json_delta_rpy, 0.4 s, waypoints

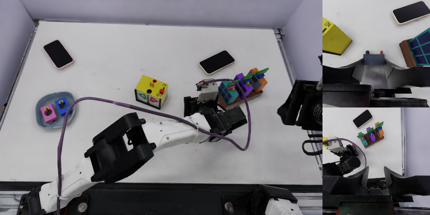R 214 -331 253, 71 -6 -70, -7 -100 1, 52. L 331 -136 27, 86 15 -49, 17 -99 -1, 62. Camera -2 8 698, 44 -3 -90, 0 -100 3

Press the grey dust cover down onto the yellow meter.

{"right": {"position": {"x": -0.2, "y": 0.0, "z": -0.6}, "rotation": {"roll": 0.3, "pitch": 0.1, "yaw": -0.1}, "grip": 0.54}, "left": {"position": {"x": -33.3, "y": 42.8, "z": 65.5}, "rotation": {"roll": -7.8, "pitch": 17.5, "yaw": 7.3}, "grip": 0.21}}
